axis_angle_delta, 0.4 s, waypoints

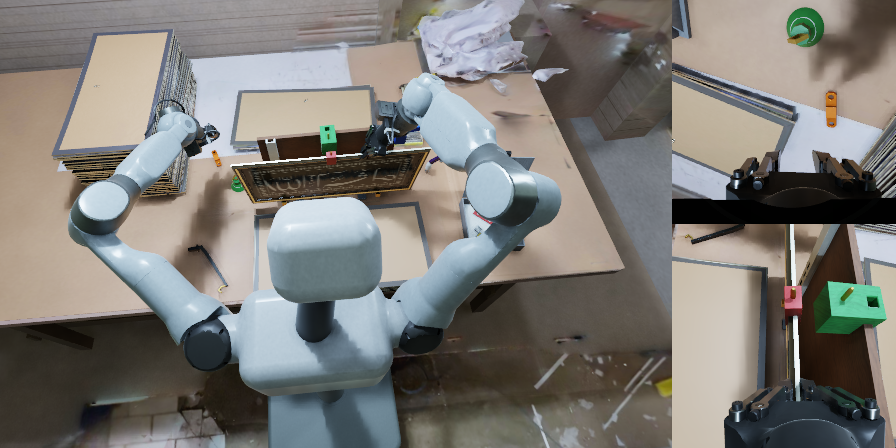R 503 -162 316, 17 41 -90, 98 1 20, 10. L 736 320 191, 57 -9 -82, -20 95 -25, 38. Camera -193 -37 1215, 47 -3 -88, -9 -100 -1

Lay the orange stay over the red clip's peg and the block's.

right position: 0.0 0.0 0.0; rotation: 0.39 0.88 0.27 0.1; gripper: 0.0
left position: 3.6 3.3 -15.3; rotation: 0.85 -0.18 0.49 18.1; gripper: 3.8
